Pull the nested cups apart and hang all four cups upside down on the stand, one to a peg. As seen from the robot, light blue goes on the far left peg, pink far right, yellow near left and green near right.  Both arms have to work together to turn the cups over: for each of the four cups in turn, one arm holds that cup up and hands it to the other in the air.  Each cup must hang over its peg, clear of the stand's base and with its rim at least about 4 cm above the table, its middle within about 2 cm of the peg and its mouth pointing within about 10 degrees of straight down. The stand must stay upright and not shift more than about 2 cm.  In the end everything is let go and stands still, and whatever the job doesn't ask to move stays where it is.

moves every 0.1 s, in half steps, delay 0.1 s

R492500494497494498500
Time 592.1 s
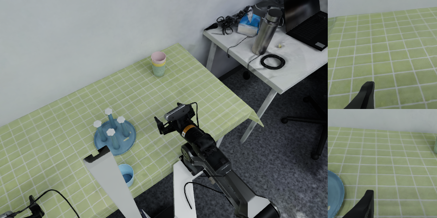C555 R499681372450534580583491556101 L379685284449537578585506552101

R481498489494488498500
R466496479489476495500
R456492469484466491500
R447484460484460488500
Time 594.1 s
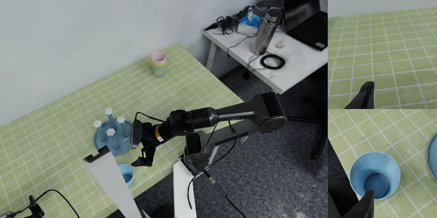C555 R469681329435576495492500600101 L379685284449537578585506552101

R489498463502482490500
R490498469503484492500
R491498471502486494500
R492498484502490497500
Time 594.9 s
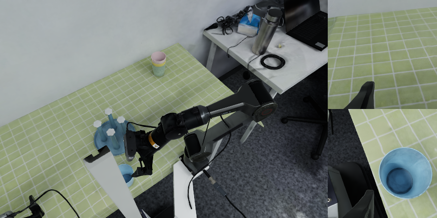C555 R468682320443581487478501598101 L379685284449537578585506552101

R492496484502492497500
R493496485502492497500
R495496489501494498500
R495494494
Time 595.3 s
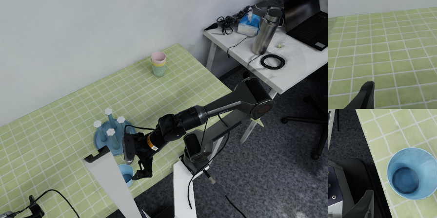C555 R468683318445582485475501597101 L379685284449537578585506552101

R495494497
R495494497
R495494497
R492494497
R495496497
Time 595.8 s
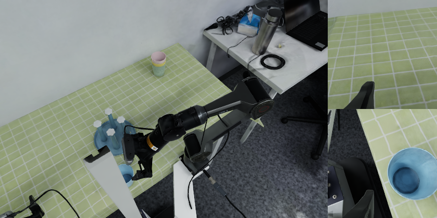C555 R468682318445582485475501597101 L379685284449537578585506552101

R497498498
hold
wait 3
R494518498
R486536495
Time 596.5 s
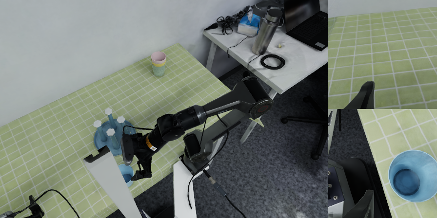C555 R467682317445582485474500596101 L379685284449537578585506552101

R479552495
R477560494
R477554494
R479548495
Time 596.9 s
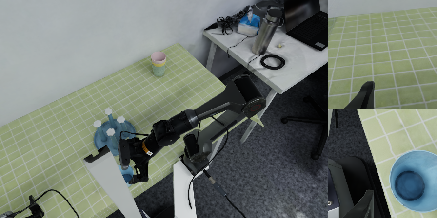C555 R464690316446583485473500596101 L379685284449537578585506552101

R482538495
R485532497
R488528496
R490522498
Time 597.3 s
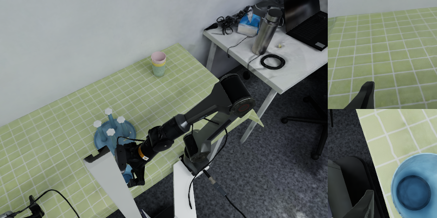C555 R461696315447583485473500596101 L379685284449537578585506552101

R496516499
R496516499
R496516499
R497516500
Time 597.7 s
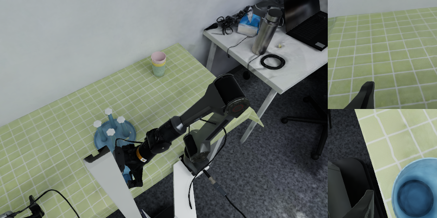C555 R460698315446583485473500596101 L379685284449537578585506552101

R497516500
R496518499
R497514500
R500510500
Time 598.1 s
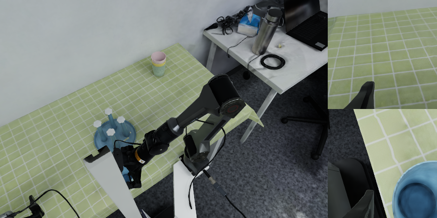C555 R458700315446583485473500596101 L379685284449537578585506552101

R503506502
R505506503
R505506503
R505506503
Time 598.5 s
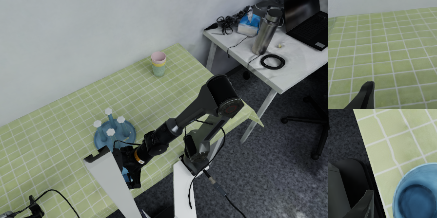C555 R458701314446583485473500596101 L379685284449537578585506552101

R503504502
hold
hold
hold
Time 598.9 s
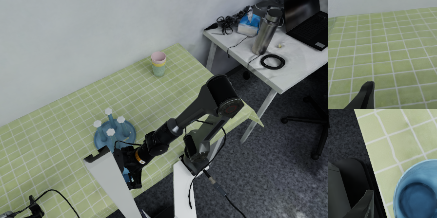C555 R459701314446583485473501596101 L379685284449537578585506552101

R500500500500500500463
R500500500500500500463
R500500500500500500477
R500500500500500500490
